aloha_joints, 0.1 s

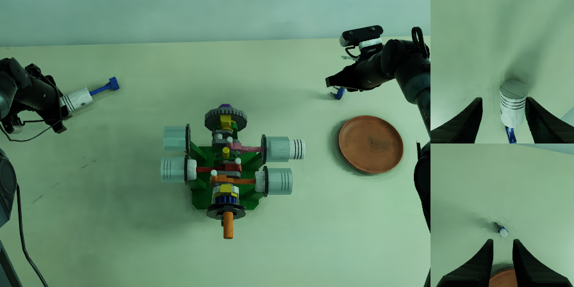R joints 0 130 -105 6 47 -15, 541 -296 96, 41 8 -91, 19 -98 0, 23. L joints 12 133 -103 -12 50 -98, 516 373 55, 31 -10 -94, 86 45 24, 52. Camera 18 12 855, 44 0 -90, -2 -100 -1
[0.214, 2.320, -1.804, -0.205, 0.867, -1.709, 0.52, -0.007, 2.271, -1.831, 0.107, 0.828, -0.260, 0.23]

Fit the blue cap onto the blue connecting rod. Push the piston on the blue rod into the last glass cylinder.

[0.207, 2.313, -1.816, -0.202, 0.827, -1.710, 0.53, -0.007, 2.268, -1.828, 0.106, 0.827, -0.259, 0.24]
